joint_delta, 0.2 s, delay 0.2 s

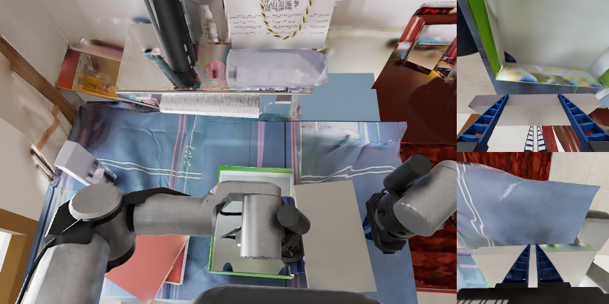R joints -25 -62 29 -113 -64 87 36, 296 -255 119, -2 10 -100, -99 -11 1, 11. L joints -65 23 -72 -101 56 71 -97, 275 -102 115, 3 -29 -96, 99 12 0, 101. Camera 144 -11 935, 39 10 -92, 5 -100 -8

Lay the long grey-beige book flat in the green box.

R383672579518578575654501 L503628527462579524639500
